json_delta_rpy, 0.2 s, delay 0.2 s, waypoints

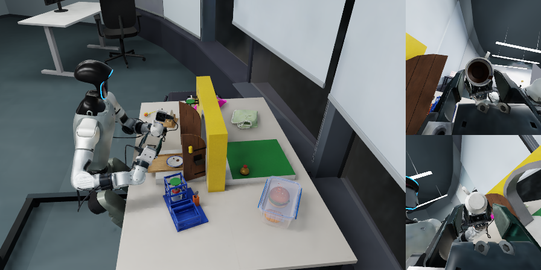R 247 -140 239, 37 76 54, 87 -9 -48, 49. L 257 -89 246, 7 -80 60, -96 12 27, 50. Camera 367 -1108 909, 6 82 -57, 100 -8 0

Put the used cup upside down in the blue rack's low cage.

{"right": {"position": {"x": 1.7, "y": 2.0, "z": 3.8}, "rotation": {"roll": -0.2, "pitch": 0.0, "yaw": 0.3}, "grip": 0.00}, "left": {"position": {"x": 0.3, "y": -0.1, "z": -0.4}, "rotation": {"roll": -0.9, "pitch": 0.1, "yaw": 0.0}, "grip": 0.10}}
